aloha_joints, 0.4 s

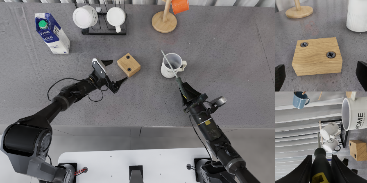R joints 13 62 -13 -16 -44 109, 287 -186 163, 91 41 -1, -5 9 -99, 27. L joints -13 106 -52 63 -42 -37, 413 75 61, 58 -73 -38, -79 -61 -4, 99. Camera 66 1 789, 33 -2 -94, -3 -100 1
[-0.219, 1.845, -0.906, 1.101, -0.726, -0.641, 0.99, 0.235, 1.085, -0.220, -0.287, -0.762, 1.899, 0.27]

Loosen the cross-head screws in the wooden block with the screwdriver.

[-0.205, 1.868, -0.914, 1.075, -0.771, -0.639, 1.00, 0.198, 1.075, -0.213, -0.334, -0.768, 2.031, 0.00]
